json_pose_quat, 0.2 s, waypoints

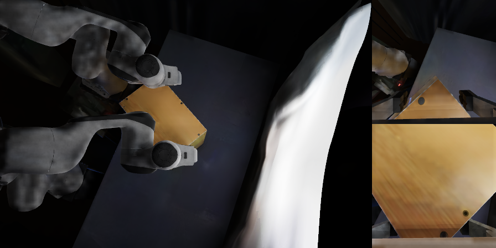R 416 -21 245, -6 13 -99, 94 34 -1, 78. L 259 233 256, -10 22 -97, 94 34 -2, 78. Camera 532 -144 1301, -9 24 -97, 94 35 0
{"right": {"position": [0.416, -0.021, 0.245], "rotation": [0.062, -0.571, -0.818, -0.036], "gripper": 0.078}, "left": {"position": [0.259, 0.233, 0.256], "rotation": [0.108, -0.570, -0.812, -0.062], "gripper": 0.078}}

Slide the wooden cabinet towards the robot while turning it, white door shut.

{"right": {"position": [0.418, -0.003, 0.242], "rotation": [0.076, -0.512, -0.854, -0.045]}, "left": {"position": [0.215, 0.208, 0.257], "rotation": [0.140, -0.505, -0.848, -0.082]}}
